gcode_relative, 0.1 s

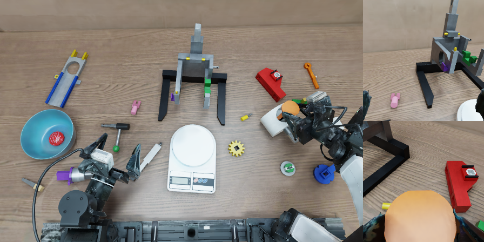R 325 -296 153, 76 44 -48, 50 -87 1, 50. L 232 187 197, 94 -35 -6, -34 -94 7, 90. Camera 65 26 792, 35 0 -94, -3 -100 -1

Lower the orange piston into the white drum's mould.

T1 G91 G1 X0.1 Y-2.0 Z-6.4 A0.7 B-0.1 C-0.4 S9.2
T2 G91 G1 X0.0 Y0.0 Z0.0 A0.0 B0.0 C0.0 S91.1
